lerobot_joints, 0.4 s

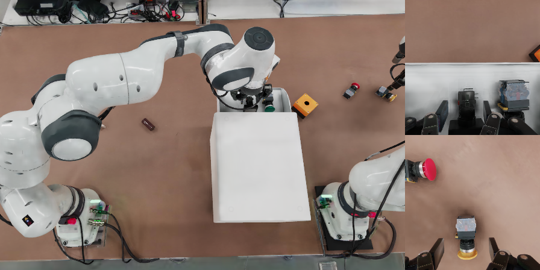R joints -15 24 -19 -118 14 140 -88, 497 -855 86, 0 1 -100, 70 -71 -1, 62. L joints -49 37 -22 -73 17 116 -72, 340 -157 250, 10 -10 -99, 0 -99 10, 48. Camera -95 12 1038, 36 1 -93, -2 -100 -2
{"right_j1.pos": -14.7, "right_j2.pos": 24.4, "right_j3.pos": -19.4, "right_j4.pos": -117.5, "right_j5.pos": 14.2, "right_j6.pos": 139.9, "right_j7.pos": -87.9, "right_grip.pos": 73, "left_j1.pos": -48.9, "left_j2.pos": 37.2, "left_j3.pos": -22.5, "left_j4.pos": -73.4, "left_j5.pos": 17.0, "left_j6.pos": 115.9, "left_j7.pos": -72.2, "left_grip.pos": 57}

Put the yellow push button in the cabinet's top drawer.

{"right_j1.pos": -15.7, "right_j2.pos": 30.6, "right_j3.pos": -17.1, "right_j4.pos": -117.6, "right_j5.pos": 16.4, "right_j6.pos": 146.4, "right_j7.pos": -88.8, "right_grip.pos": 73, "left_j1.pos": -49.2, "left_j2.pos": 36.5, "left_j3.pos": -23.4, "left_j4.pos": -67.1, "left_j5.pos": 16.7, "left_j6.pos": 108.8, "left_j7.pos": -71.3, "left_grip.pos": 57}
